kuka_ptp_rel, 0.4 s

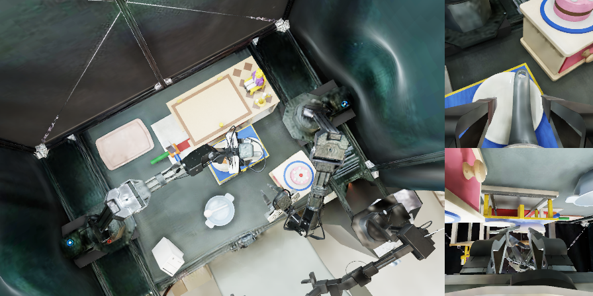R joints 52 28 3 -44 104 139, -171 -153 137, 86 18 -47, -20 98 0, 28. L joints 5 32 -15 145 -37 -129, -18 -164 144, -29 -67 -69, -91 41 -2, 48. Camera -109 9 1459, 12 -7 -99, -48 -88 0

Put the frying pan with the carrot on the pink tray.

R: GRIP(27.9)
L: PTP_REL {A1 0.00, A2 0.30, A3 -0.04, A4 -0.34, A5 0.07, A6 0.47}
L: GRIP(23.6)
